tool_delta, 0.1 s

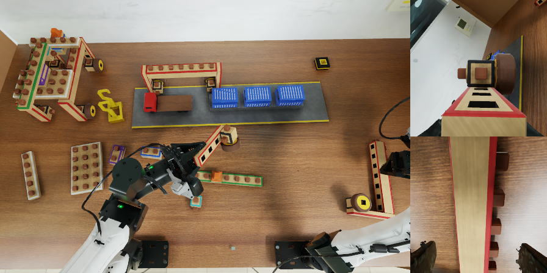R 548 721 164, -13 99 2, 98 13 -13, 65. L -14 574 182, 86 8 50, 22 83 -52, 31. Camera 785, -1 93 36, 100 1 0

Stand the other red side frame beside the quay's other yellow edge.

R497500503500499500501 L500500500500500500469
